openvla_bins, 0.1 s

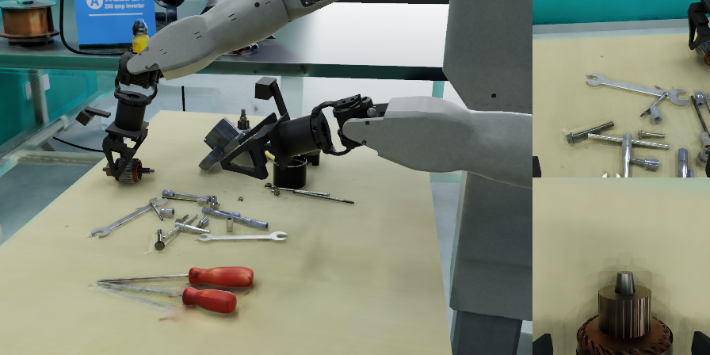R -309 -27 1354, -25 89 38, 7 -37 93, 76. L -48 -41 1053, -89 21 40, 30 -39 87, 89. Camera 536, 0 -92 -39

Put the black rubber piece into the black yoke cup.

128 128 128 128 128 128 227 128 128 128 128 128 128 253
